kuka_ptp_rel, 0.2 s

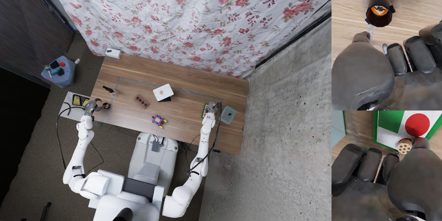R joints -29 -30 -19 -68 -63 -13 33, 692 -393 24, 6 -3 -100, -89 46 -6, 38, tips -29 -146 235, -26 -192 234, 0 -139 141, 17 -145 132, 34 -150 121. L joints 86 45 -25 -119 27 36 -27, 464 524 114, 26 -23 -94, 59 81 -3, 36, tips -43 146 235, -42 192 234, -8 139 139, 10 147 132, 30 150 125. Camera 310 -83 1305, 19 5 -98, 25 -97 0

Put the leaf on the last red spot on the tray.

R: PTP_REL {A1 -0.02, A2 0.03, A3 -0.08, A4 -0.35, A5 -0.16, A6 -0.22, A7 0.30}
R: GRIP(40.1)
L: GRIP(38.7)
